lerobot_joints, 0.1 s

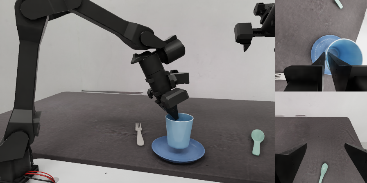R joints -1 71 79 -46 0 0, 358 -310 295, 78 0 -63, 0 -100 0, 86. L joints -55 101 76 -41 9 8, 212 -49 100, 10 -42 -90, -92 -39 9, 4. Camera -333 -52 289, 96 20 -21, 20 -98 0
{"right_j1.pos": -0.8, "right_j2.pos": 71.1, "right_j3.pos": 78.6, "right_j4.pos": -46.0, "right_j5.pos": -0.5, "right_j6.pos": -0.3, "right_grip.pos": 100, "left_j1.pos": -55.2, "left_j2.pos": 100.7, "left_j3.pos": 76.3, "left_j4.pos": -41.4, "left_j5.pos": 9.4, "left_j6.pos": 8.4, "left_grip.pos": 5}

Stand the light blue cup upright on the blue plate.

{"right_j1.pos": -0.8, "right_j2.pos": 71.1, "right_j3.pos": 78.6, "right_j4.pos": -46.0, "right_j5.pos": -0.5, "right_j6.pos": -0.3, "right_grip.pos": 100, "left_j1.pos": -55.2, "left_j2.pos": 101.3, "left_j3.pos": 74.2, "left_j4.pos": -39.0, "left_j5.pos": 9.5, "left_j6.pos": 8.6, "left_grip.pos": 0}
